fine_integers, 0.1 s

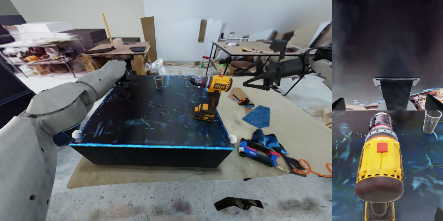R 550 -259 250, 31 85 -44, 94 -34 0, 89. L 926 410 31, 51 31 -80, -53 85 0, 71. Base. Head 0 43. Camera 157 62 450, 72 0 -69, -1 -100 -1
55010,-25915,24963,-18400,-12834,-11518,8934,92588,41014,3119,-6899,24202,2250,7122,0,0,0,0,7555

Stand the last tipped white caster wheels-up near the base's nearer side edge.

55011,-25915,24957,-18413,-12838,-11514,8964,91402,40460,5491,-6942,24197,2273,7204,0,0,-3,0,7563
